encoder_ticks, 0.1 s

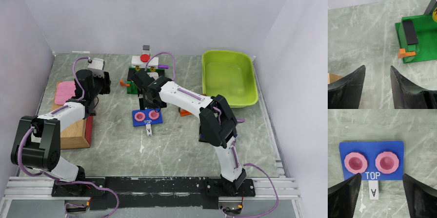R joints 47 121 100 -46 16 36, 341 21 90, 46 8 -89, 14 -99 -1, 66. L joints -9 87 44 23 2 1, 438 234 149, 92 -18 -35, -19 -98 0, 41. Camera -178 0 946, 51 -3 -86, -1 -100 4
2588,3428,3182,1520,2232,2453,66,1949,3040,2546,2310,2076,2062,41

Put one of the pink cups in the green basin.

2578,3441,3172,1513,2211,2437,66,1949,3040,2546,2310,2076,2062,40
